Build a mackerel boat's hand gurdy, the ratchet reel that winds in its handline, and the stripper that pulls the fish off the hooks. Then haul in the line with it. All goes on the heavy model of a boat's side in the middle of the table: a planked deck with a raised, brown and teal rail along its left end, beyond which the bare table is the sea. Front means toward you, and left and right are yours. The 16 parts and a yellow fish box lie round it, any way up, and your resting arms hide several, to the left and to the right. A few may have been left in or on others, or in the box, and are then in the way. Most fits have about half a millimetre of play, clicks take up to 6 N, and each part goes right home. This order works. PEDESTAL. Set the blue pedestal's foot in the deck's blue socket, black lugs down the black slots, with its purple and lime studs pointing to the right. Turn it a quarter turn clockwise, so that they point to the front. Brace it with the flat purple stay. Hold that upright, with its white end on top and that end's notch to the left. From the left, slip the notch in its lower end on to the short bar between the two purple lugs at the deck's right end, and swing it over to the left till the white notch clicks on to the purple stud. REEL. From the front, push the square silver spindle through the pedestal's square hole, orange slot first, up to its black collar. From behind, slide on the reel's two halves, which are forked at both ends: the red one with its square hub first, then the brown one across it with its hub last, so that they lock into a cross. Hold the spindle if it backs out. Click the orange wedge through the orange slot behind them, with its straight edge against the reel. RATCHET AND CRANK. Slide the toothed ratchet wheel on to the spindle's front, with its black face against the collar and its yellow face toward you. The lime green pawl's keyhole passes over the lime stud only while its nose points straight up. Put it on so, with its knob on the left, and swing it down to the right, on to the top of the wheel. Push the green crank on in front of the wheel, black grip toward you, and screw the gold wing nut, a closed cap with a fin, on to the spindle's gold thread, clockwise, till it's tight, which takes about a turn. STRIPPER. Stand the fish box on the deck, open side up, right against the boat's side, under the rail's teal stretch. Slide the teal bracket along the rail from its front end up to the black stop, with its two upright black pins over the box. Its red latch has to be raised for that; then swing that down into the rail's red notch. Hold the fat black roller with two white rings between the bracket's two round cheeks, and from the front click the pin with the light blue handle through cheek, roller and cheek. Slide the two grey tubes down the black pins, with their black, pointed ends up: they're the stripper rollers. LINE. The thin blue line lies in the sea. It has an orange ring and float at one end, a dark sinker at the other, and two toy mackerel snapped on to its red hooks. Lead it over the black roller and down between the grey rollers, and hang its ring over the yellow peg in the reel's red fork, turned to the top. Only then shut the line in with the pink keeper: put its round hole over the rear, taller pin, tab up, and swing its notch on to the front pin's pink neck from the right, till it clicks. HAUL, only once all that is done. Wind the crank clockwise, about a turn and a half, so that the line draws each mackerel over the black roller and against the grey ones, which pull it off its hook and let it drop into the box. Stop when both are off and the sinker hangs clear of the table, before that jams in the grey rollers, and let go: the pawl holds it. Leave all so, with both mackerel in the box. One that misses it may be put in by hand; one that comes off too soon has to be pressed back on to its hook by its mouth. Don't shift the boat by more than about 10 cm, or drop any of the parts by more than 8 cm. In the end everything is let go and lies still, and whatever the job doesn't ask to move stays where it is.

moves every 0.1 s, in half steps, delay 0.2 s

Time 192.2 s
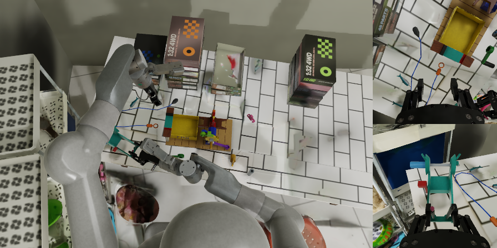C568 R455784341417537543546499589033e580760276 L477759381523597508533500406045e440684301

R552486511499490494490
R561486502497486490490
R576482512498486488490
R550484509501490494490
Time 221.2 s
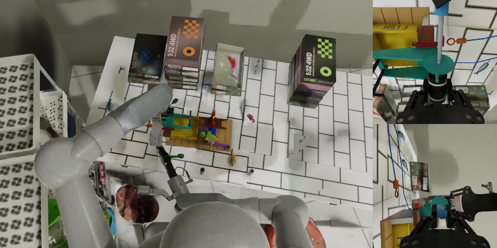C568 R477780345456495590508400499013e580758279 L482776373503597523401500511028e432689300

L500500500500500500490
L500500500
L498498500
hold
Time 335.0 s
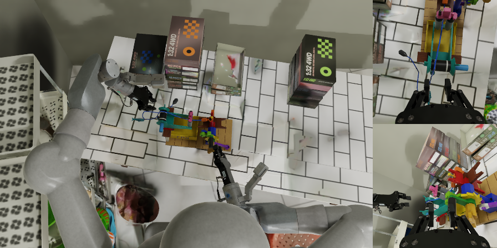C568 R531764336476510596549587503023e623736269 L474760374552586500499500400025e426690298

R493522493498508512500
R494514497499506510500e481538462
R494512499500508512500e476542457
R493518495498510514500
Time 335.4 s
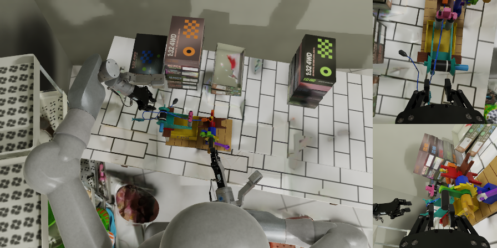C568 R529768335482508598537593499023e617751258 L474760374552586500499500400025e426690298

R491516495500508514500
R490514497500508512500
R496512499499506508500e478526469
R498506498e489512479
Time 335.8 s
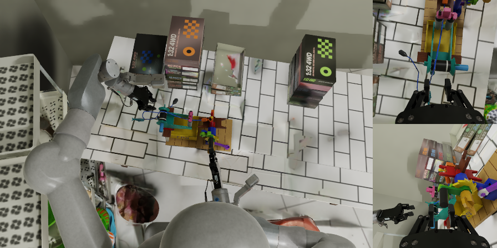C568 R528771335487506599528596498023e613758252 L474760374552586500499500400025e426690298

R500506498
R500502500
hold
hold
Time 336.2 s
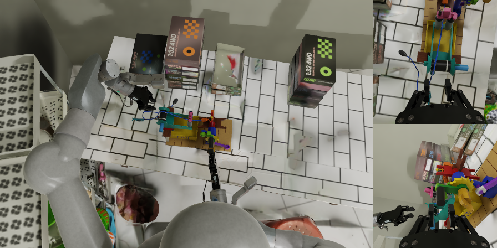C568 R527772334489506599526597497023e610761248 L474760374552586500499500400025e426690298

R498500514500500500507
R498502531500500500507
R497498539500500500505
R497498539e479518481
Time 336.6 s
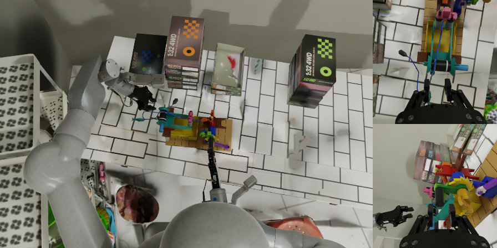C568 R527772336489506599526597497027e610761248 L474760374552586500499500400025e426690298

R497496525502500500477e482518474
R505504505500502500477
R500502498500500500485
R500500500500500500492
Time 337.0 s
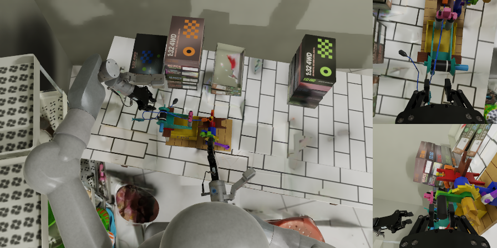C568 R527772342489506599526596497019e607763247 L474760374552586500499500400025e426690298

R500500500500500500492
R500500500500500500492
R516500498
R530502496
R538508495e518496457
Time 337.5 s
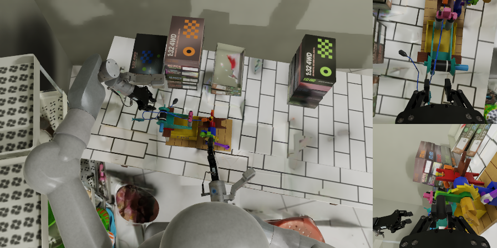C568 R527772342489506599526596497015e608763246 L474760374552586500499500400025e426690298

R536512495e513500448
R537522493
R534526495
R528532496e501502462
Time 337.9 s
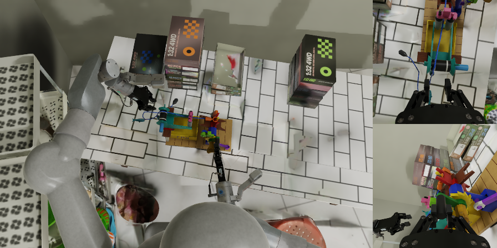C568 R533773341489505599526597498015e611762240 L474760374552586500499500400025e426690298

R524536497e494506458
R519542493
R512544496
R504542497
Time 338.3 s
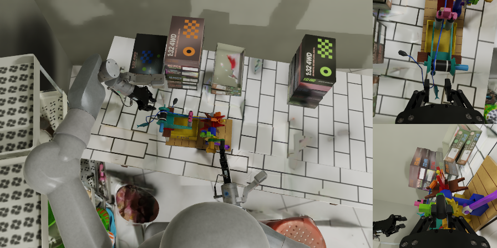C568 R538779341489505599526597498015e612762233 L474760374552586500499500400025e426690298

R498542498
R490540497e471518480
R486540498e465520478
R478536499
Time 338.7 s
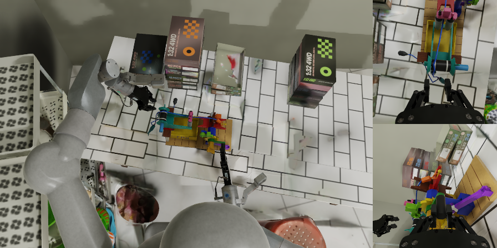C568 R539786340489505599527596498015e609763231 L474760374552586500499500400025e426690298

R474532499
R468526500
R466520503
R464514503
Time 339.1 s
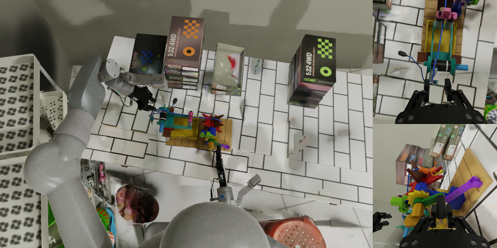C568 R535793340489506599526596497015e603767229 L474760374552586500499500400025e426690298

R462508503e460516499
R460502505e459516497
R460496505
R476496503
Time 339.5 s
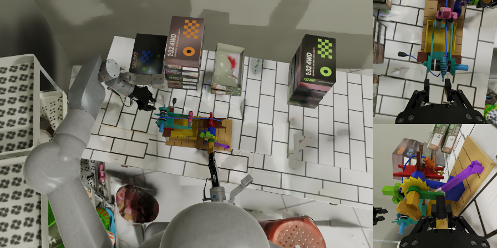C568 R528796341489506599527596497015e597770230 L474760374552586500499500400025e426690298

R480492503
R480490503
R476488503
R484492502e481506492
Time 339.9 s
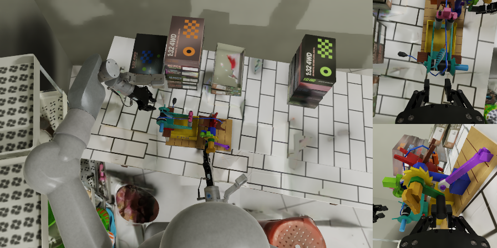C568 R524795341489506599526596497015e592771230 L474760374552586500499500400025e426690298

R482484502e479506491
R478478503
R482480502
R492488501
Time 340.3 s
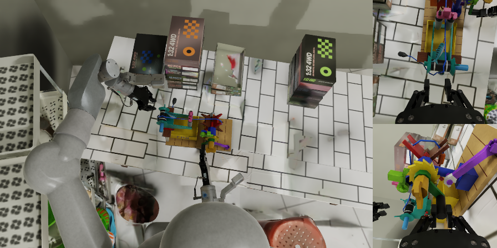C568 R520793342489507599527596497015e589772230 L474760374552586500499500400025e426690298

R498496500
R498496500
R498496500
R498496500
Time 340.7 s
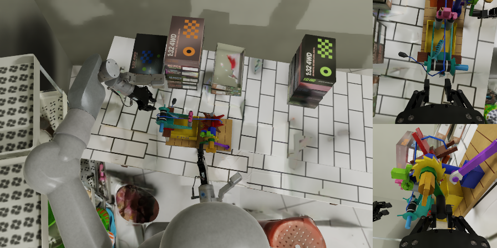C568 R519792342489506599526596497015e588773230 L474760374552586500499500400025e426690298

R498496500
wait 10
R492488501
R484474502
R484464502
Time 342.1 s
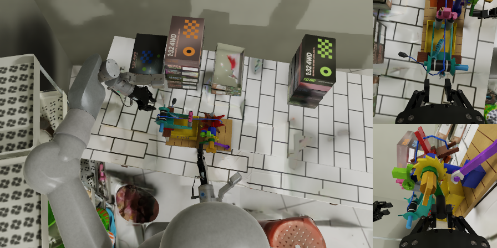C568 R518791342489506599526596497015e588773230 L474760374552586500499500400025e426690298

R490462503
R496462503
R502462500e501500494
R508466499e505498489
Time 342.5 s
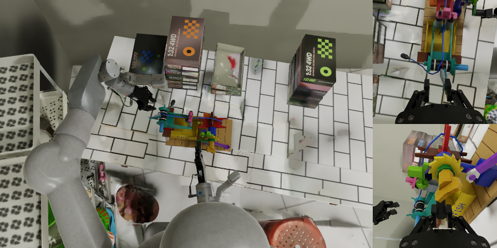C568 R516785342489506599526596497015e588773232 L474760374552586500499500400025e426690298

R512468498
R518468500
R524468499
R528476498
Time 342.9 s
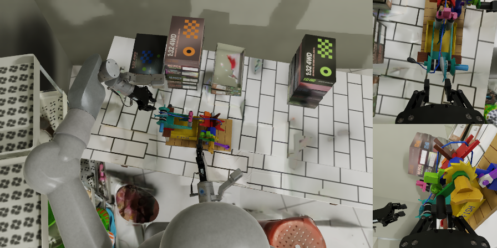C568 R517778342489506599526597497015e589772231 L474760374552586500499500400025e426690298

R532478498
R536484497
R538490495
R538496495
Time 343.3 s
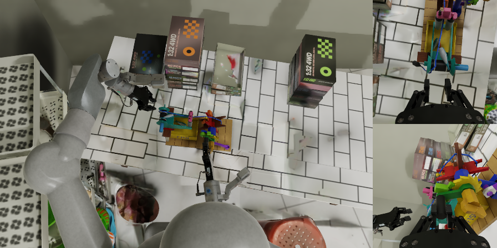C568 R523773342489506599526597497015e594771230 L474760374552586500499500400025e426690298

R538502497
R538508497
R540514495
R538522495
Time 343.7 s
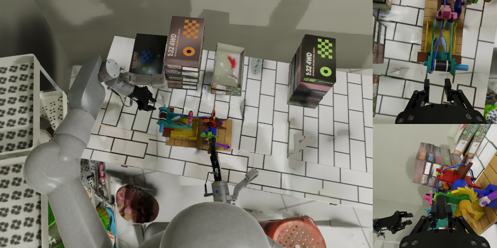C568 R530772341489506599526597497015e601768228 L474760374552586500499500400025e426690298

R534528495
R530534496
R526540497
R520544497
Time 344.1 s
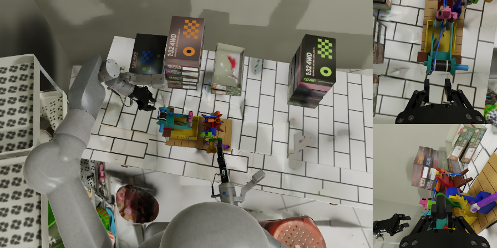C568 R536775341488505599525597498015e605766225 L474760374552586500499500400025e426690298

R516548498
R508546497
R504542497e499502504
R500538498e499502506
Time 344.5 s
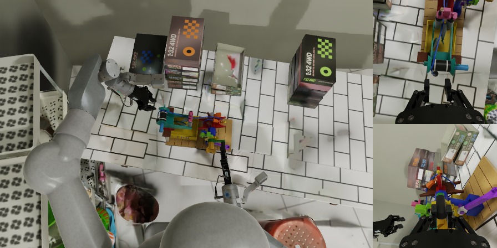C568 R539781340489504599526597499015e606765224 L474760374552586500499500400025e426690298

R498522498
R496518499
R494520499
R492522497
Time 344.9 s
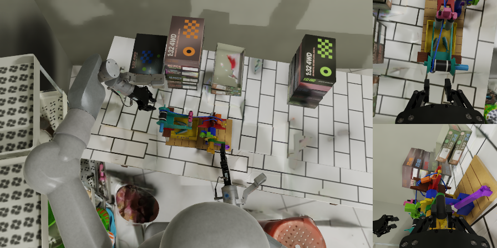C568 R540786340489505599526596498015e605765224 L474760374552586500499500400025e426690298

R490520497
R490520497
R492514499
R494508499
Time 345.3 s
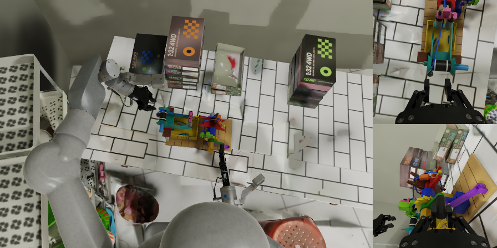C568 R539789340490505599526596498015e604766224 L474760374552586500499500400025e426690298

R496506499
R496504499
R496504499
R496504499
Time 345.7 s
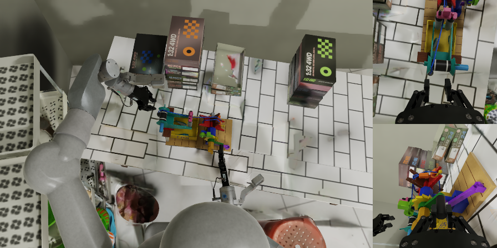C568 R538790340490506599526596497015e603766224 L474760374552586500499500400025e426690298

R498502498
hold
hold
hold
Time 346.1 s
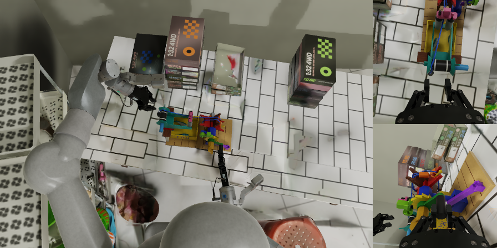C568 R538790340489506599526596497015e603766224 L474760374552586500499500400025e426690298

hold
hold
hold
hold
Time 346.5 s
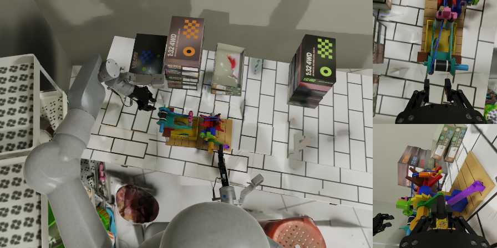C568 R538790340489506599526596497015e603766224 L474760374552586500499500400025e426690298

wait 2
R500500500500500500514
R500500500500500500514
R502500502500502500511
R506502501
R504502501
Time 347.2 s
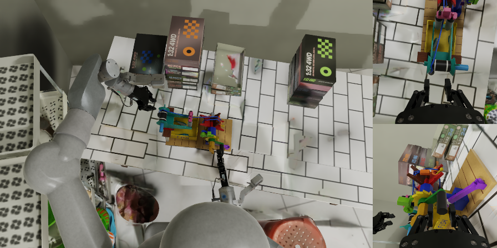C568 R537790340488506599526597497027e603766224 L474760374552586500499500400025e426690298

R504502501
R504502501
R504500485
R504500471
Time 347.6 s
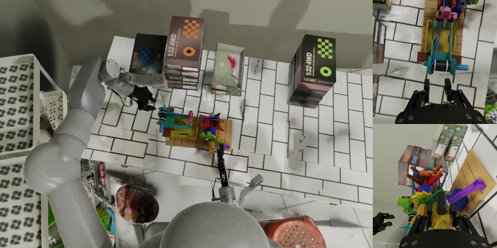C568 R537790340489506599526597497028e603766224 L474760374552586500499500400025e426690298

R502498467
R499500480
R500498484
R502498484
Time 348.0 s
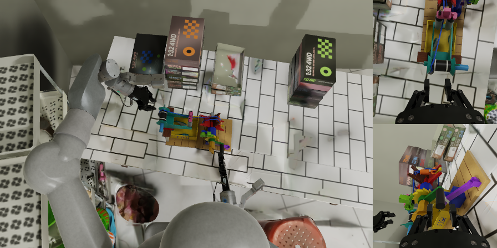C568 R538790336490506599526596497028e604765221 L474760374552586500499500400025e426690298

R502498482
R500498484
R500498484
R500498484
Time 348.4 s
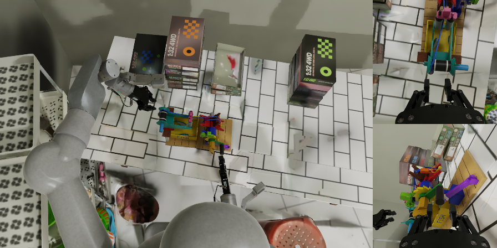C568 R539790333490506599526596497028e605764220 L474760374552586500499500400025e426690298

R500498486
R499498492e496498486
Re494500489
hold
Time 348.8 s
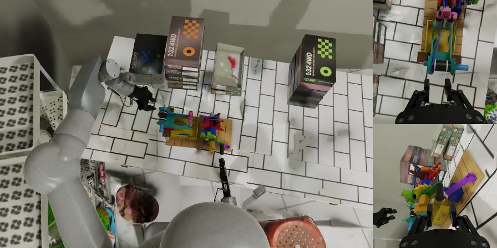C568 R539790330490506599526596497028e606764218 L474760374552586500499500400025e426690298

hold
hold
hold
hold
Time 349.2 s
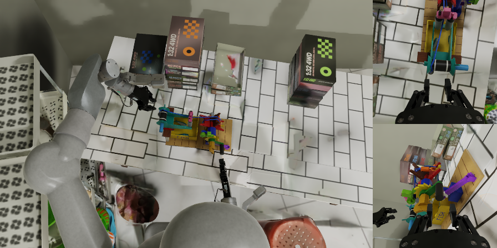C568 R539790330490506599526596497028e605764217 L474760374552586500499500400025e426690298

hold
hold
hold
hold
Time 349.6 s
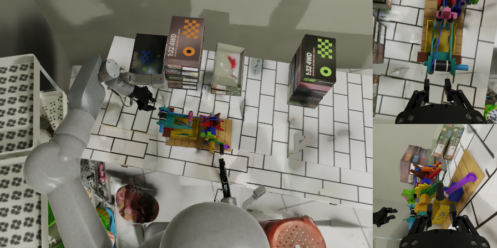C568 R539790330489506599526596497028e605764217 L474760374552586500499500400025e426690298

hold
hold
hold
hold
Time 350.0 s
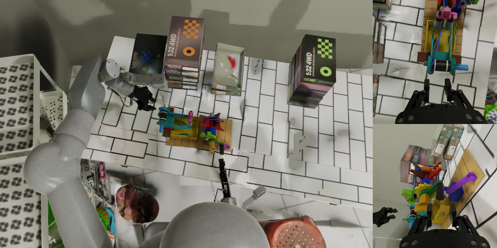C568 R539790330489506599526596497028e605764217 L474760374552586500499500400025e426690298

hold
hold
hold
hold
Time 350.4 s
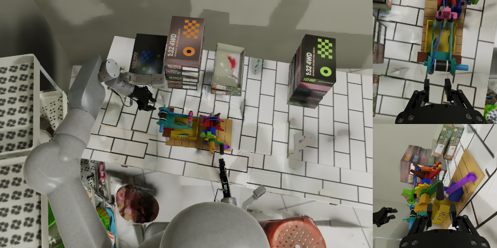C568 R539790330489506599526596497028e605764217 L474760374552586500499500400025e426690298

done
